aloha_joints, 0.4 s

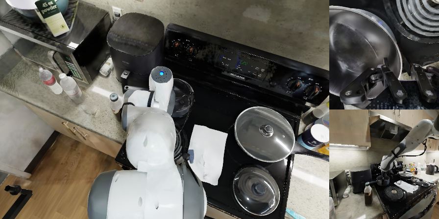R joints 13 19 0 -118 5 148 -42, 620 150 76, 17 8 -98, -79 61 -9, 37. Camera 151 3 979, 45 12 -89, 25 -97 0
[0.232, 0.323, -0.002, -2.061, 0.089, 2.576, -0.740, 0.42]

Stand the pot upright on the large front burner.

[0.226, 0.319, 0.004, -2.071, 0.124, 2.580, -0.764, 0.00]
